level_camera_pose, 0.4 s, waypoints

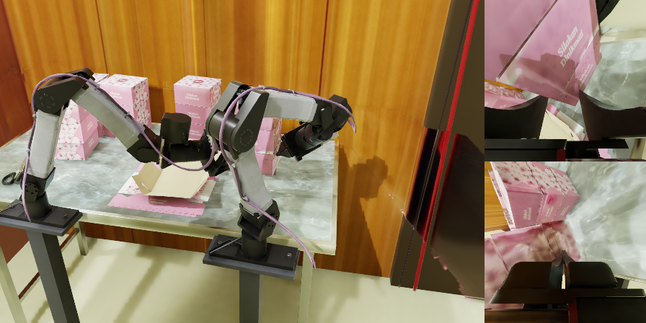R 109 591 1087, -29 63 72, 48 75 -46, 0. L -37 606 1095, 88 17 44, 31 51 -80, 64. Camera 760, 0 50 87, 100 0 0
R527648522471563572548575454000 L491651524588517544531551420064

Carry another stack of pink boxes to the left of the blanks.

R513637523468566568542574448000 L479641520593517533520550416064
